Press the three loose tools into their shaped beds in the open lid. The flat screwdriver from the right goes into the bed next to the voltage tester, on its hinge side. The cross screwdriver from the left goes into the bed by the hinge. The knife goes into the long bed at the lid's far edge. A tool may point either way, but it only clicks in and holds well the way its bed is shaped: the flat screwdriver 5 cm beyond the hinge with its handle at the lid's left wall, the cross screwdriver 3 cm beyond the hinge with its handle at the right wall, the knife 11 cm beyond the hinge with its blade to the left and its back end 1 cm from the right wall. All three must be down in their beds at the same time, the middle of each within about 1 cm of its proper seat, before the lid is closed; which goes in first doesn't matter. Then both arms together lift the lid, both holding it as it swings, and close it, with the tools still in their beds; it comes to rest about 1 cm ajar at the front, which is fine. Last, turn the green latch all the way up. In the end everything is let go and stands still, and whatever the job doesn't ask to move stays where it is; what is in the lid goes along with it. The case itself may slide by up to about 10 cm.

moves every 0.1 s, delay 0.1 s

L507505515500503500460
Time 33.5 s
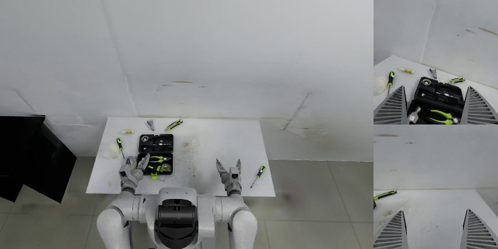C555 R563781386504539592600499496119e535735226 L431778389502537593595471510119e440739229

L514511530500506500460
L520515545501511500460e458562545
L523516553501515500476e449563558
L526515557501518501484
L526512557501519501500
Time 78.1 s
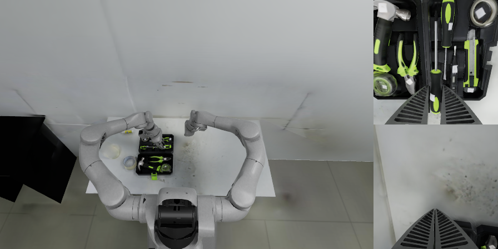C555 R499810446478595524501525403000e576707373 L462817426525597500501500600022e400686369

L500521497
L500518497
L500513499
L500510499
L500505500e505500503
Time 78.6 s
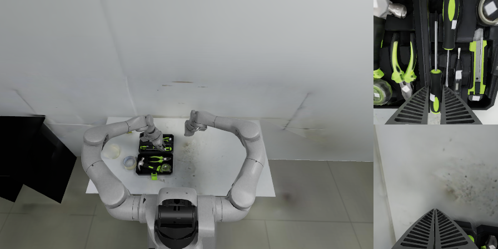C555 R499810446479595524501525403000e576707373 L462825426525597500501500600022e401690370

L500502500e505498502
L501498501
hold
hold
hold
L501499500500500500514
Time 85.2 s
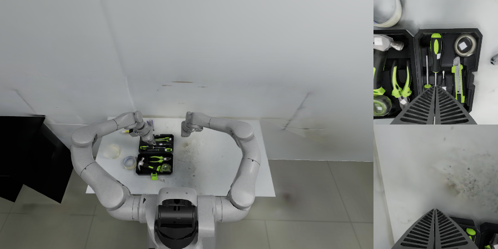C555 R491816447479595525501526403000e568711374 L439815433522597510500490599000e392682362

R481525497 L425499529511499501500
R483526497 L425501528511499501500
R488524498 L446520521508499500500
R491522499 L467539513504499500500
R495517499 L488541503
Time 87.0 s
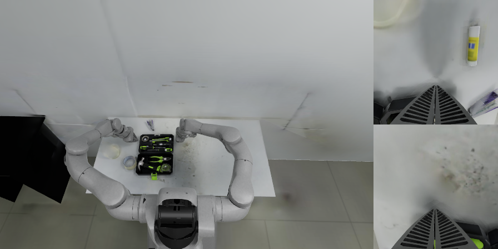C555 R484831446479595524501525403000e559721374 L411829446521595525499475597000e386692359

R484503499 L516506499
R487500500 L513503498
R491498499 L510501498
R490492499 L510495498
R490487500498500501500 L511490499
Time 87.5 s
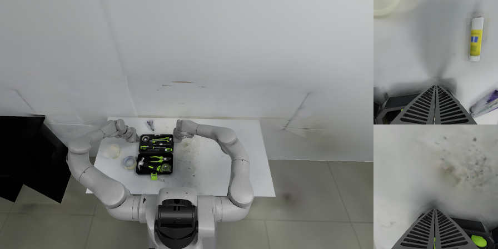C555 R480832446480595525500525403000e554722374 L414831446519595525498475597000e387692360

R490479500496500502500 L510482499498502499500
R490473500496499502500 L509477499496502499500
R489466498495499502500 L508469499495501498500
R488461497494499502500 L507465499495501498500
R489459493493500502500 L506463496495501499500
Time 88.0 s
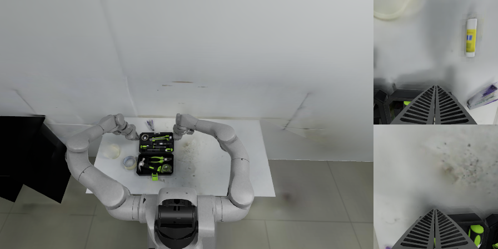C555 R481822446481597517501517402000e552716375 L414820445520596518499482598000e387687360

R489458491492500503500 L506462494494501499500
R489460486492500503500 L507463490494501499500
R489461484492499502500 L507465488494500499500
R490465479492499502500 L507469483495500499500
R490468476493499502500 L506472479495500498500
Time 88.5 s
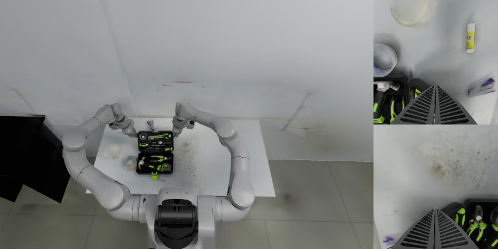C555 R481808440481598505500505400000e551707377 L414806439519598508499492600000e387680358

R491473471493499503500e505474502 L506476474495501498500e499476490
R492475470493500503500e507474501 L506478473495501498500e501475491
R494480472494500502500 L507478478497502499500
R496486472494500501500 L510478459493502499500e498471485
R496491473495500501500 L510480470496501498500e501473488
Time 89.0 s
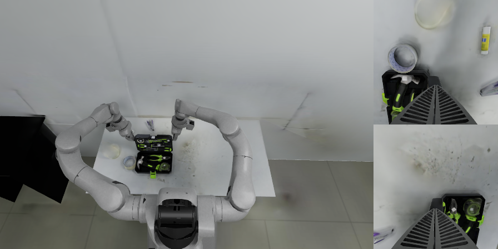C555 R480799426481598494500494400000e554698378 L414800423520598496498504600000e385674353

R494493473495500502500 L507486485500501499500
R494495475495500502500e505488500 L508492484499502499500
R493496475495500502500e504488499 L507496481498501499500
R491496477497499502500 L506499480497501499500e503488496
R492498477496499502500 L505500480497501499500e505486498
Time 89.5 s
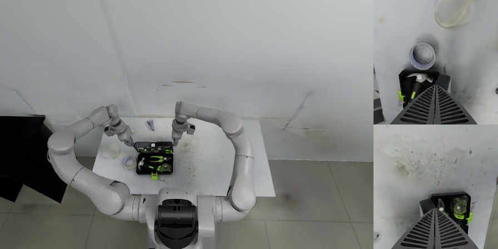C555 R481799416481597488500488401000e556695377 L414798415520598494498507600000e384668349

R494498479496500502500 L506497486
R494498479496500502500 L506498485499501499500
R493500478496500502500 L506501484498500498500e501494497
R492501478496500502500 L505502483497501499500e502494499
R493501479496500502500e501496500 L506501485
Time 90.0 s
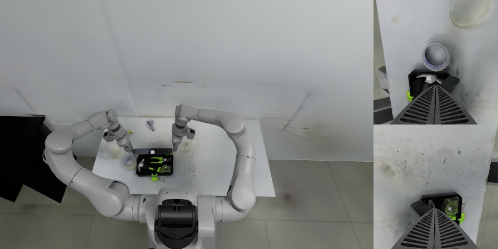C555 R481801408481597484500483401000e558695377 L414800406520597489498511599000e384664347

R493501478495500502500e501496500 L506502484498501499500
R492501480496499502500 L506504484498500499500
R492502480496499502500 L505505483497501499500
R493504478496500502500 L505506482497501499500
R494504477495500502500 L505507481497501498500
